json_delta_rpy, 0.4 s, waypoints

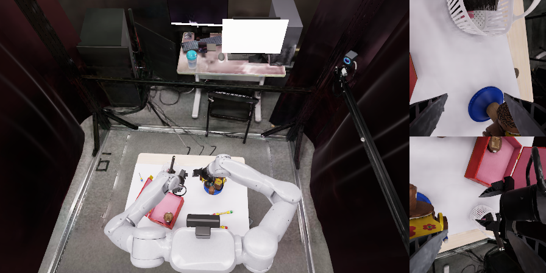R 393 44 318, 10 52 -85, -5 86 51, 72. L 418 132 174, 32 -28 -90, 84 -35 41, 69. Camera -105 -16 1518, 54 3 -84, 4 -100 -1

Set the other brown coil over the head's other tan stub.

{"right": {"position": {"x": -56.1, "y": 7.7, "z": -3.9}, "rotation": {"roll": 18.5, "pitch": 13.2, "yaw": -7.7}, "grip": 0.92}, "left": {"position": {"x": -27.6, "y": 21.8, "z": -8.3}, "rotation": {"roll": 16.4, "pitch": -15.2, "yaw": -14.4}, "grip": 0.86}}
